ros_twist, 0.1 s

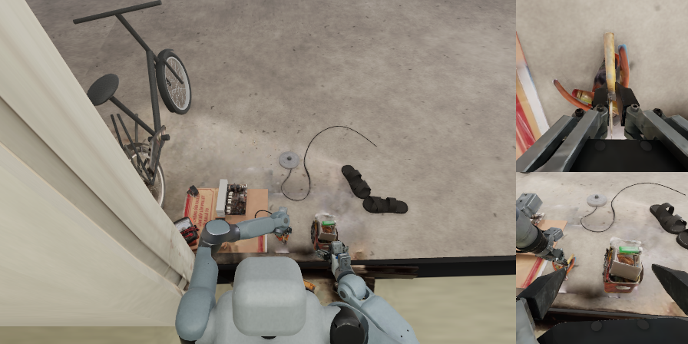R 383 -282 283, 82 9 -57, 12 -99 1, 101. L 530 -108 34, 20 -15 -97, -21 -97 11, 10. Camera -102 11 1548, 57 2 -82, 0 -100 -2

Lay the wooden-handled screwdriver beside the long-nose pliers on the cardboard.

right_twist: {linear: {x: 0.000, y: 0.000, z: 0.000}, angular: {x: 0.00, y: 0.00, z: 0.00}}
right_gripper: {position: 0.101}
left_twist: {linear: {x: 0.002, y: -0.006, z: 0.060}, angular: {x: 0.00, y: 0.00, z: 0.00}}
left_gripper: {position: 0.000}
